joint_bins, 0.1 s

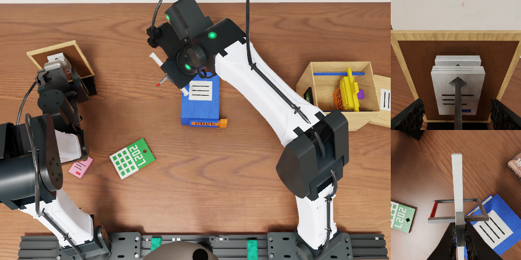R joints 36 119 113 -57 -12 -10, 397 75 195, 24 41 -88, 76 -64 -9, 8. L joints 13 108 30 66 -3 -1, 430 370 127, 93 29 -20, 30 -95 0, 58. Camera 3 20 883, 34 0 -94, 0 -100 0

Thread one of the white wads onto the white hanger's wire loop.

128 128 128 128 128 128 0 128 129 130 127 128 128 159
